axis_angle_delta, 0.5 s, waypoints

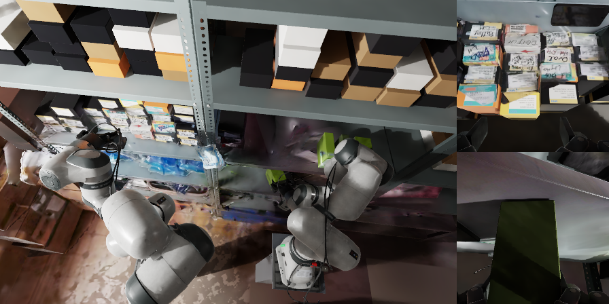R 444 -280 99, 79 27 -55, -32 95 0, 72. L 348 522 685, 85 0 -52, 0 100 0, 89. Camera -181 19 1520, 49 2 -87, 7 -100 2

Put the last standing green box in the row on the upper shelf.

right position: -6.1 -1.8 7.7; rotation: 0.03 -0.07 1.00 9.6; gripper: 3.2
